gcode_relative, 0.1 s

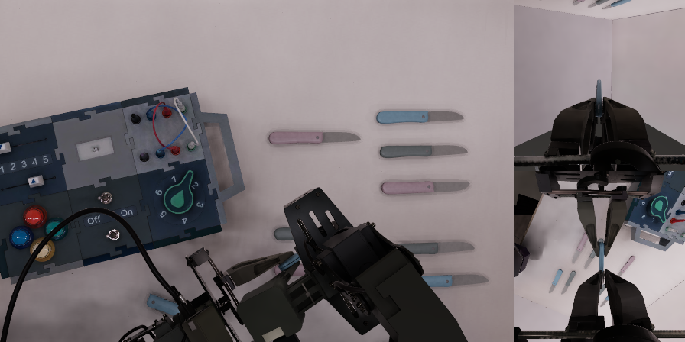R 255 -142 230, 5 2 -100, 87 50 5, 4. L 239 -114 195, 50 -86 0, 86 50 -1, 8. Camera 301 -4 844, 8 -11 -99, -4 -99 11

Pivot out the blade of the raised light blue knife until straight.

T1 G91 G1 X0.5 Y0.0 Z-1.5 A0.1 B0.3 C-0.3 S2.3
T2 G91 G1 X0.1 Y0.1 Z0.5 A0.0 B0.0 C0.0 S0.0
